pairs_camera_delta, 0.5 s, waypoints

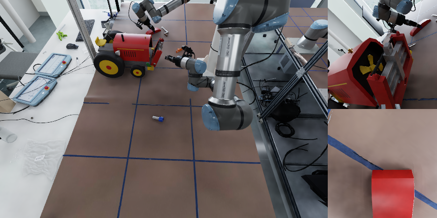R -119 -824 1741, 41 24 88, -59 -67 46, 61. L 26 -364 1198, -64 -37 67, 69 12 72, 16. Camera 1009, 0 -56 -83

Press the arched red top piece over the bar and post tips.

R: position x=+5 y=+3 z=+11 rotation rx=+0.0 ry=+0.1 rz=+0.1 grip=-1 | L: rotation rx=+0.1 ry=+0.0 rz=-0.1 grip=+1
